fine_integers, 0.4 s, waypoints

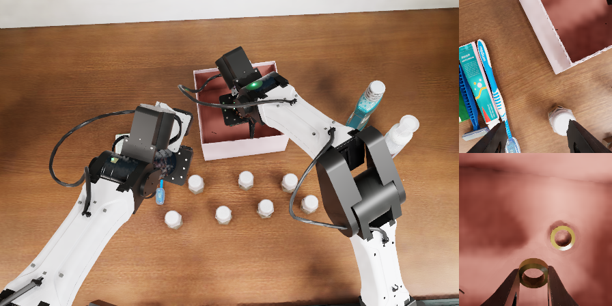R 467 -11 50, 37 9 -92, 22 -98 0, 19. L 323 128 138, 47 -17 -87, -35 -94 0, 43. Camera 18 17 894, 37 0 -93, -4 -100 -2
46653,-1136,4962,-30197,-3351,-5972,1884,32327,12788,13763,29072,-5254,7721,4271

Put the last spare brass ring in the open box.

45911,-1558,3449,-30390,-3565,-5465,548,32343,12787,13785,29071,-5253,7730,4396
